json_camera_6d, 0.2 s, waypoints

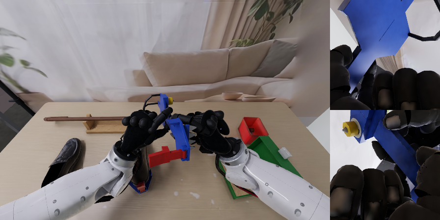R 24 41 365, -100 7 4, 8 95 32, 25, tips -10 -130 202, 8 -164 201, -4 -124 119, -5 -129 104, 21 -117 96. L 14 20 415, 91 -18 36, -3 -92 -39, 29, tips -19 138 204, 4 168 192, -4 128 108, 4 136 94, 15 128 80. Camera 622, -1 -70 -72
{"right": {"position": [0.024, 0.041, 0.365], "rotation": [0.015, -0.318, 0.948, 0.080, 0.945, 0.316], "gripper": 0.025, "thumb": [-0.010, -0.130, 0.202], "index": [0.008, -0.164, 0.201], "middle": [-0.004, -0.124, 0.119], "ring": [-0.005, -0.129, 0.104], "little": [0.021, -0.117, 0.096]}, "left": {"position": [0.014, 0.020, 0.415], "rotation": [-0.406, -0.349, 0.845, -0.028, -0.919, -0.393], "gripper": 0.029, "thumb": [-0.019, 0.138, 0.204], "index": [0.004, 0.168, 0.192], "middle": [-0.004, 0.128, 0.108], "ring": [0.004, 0.136, 0.094], "little": [0.015, 0.128, 0.080]}}

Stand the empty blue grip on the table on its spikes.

{"right": {"position": [0.024, 0.042, 0.364], "rotation": [0.016, -0.318, 0.948, 0.081, 0.945, 0.316], "gripper": 0.040, "thumb": [-0.018, -0.126, 0.203], "index": [0.003, -0.174, 0.206], "middle": [-0.004, -0.123, 0.120], "ring": [-0.005, -0.129, 0.104], "little": [0.021, -0.117, 0.096]}, "left": {"position": [0.014, 0.021, 0.415], "rotation": [-0.406, -0.349, 0.844, -0.028, -0.919, -0.393], "gripper": 0.000, "thumb": [-0.019, 0.138, 0.204], "index": [0.004, 0.168, 0.192], "middle": [-0.004, 0.128, 0.108], "ring": [0.004, 0.136, 0.094], "little": [0.015, 0.128, 0.080]}}
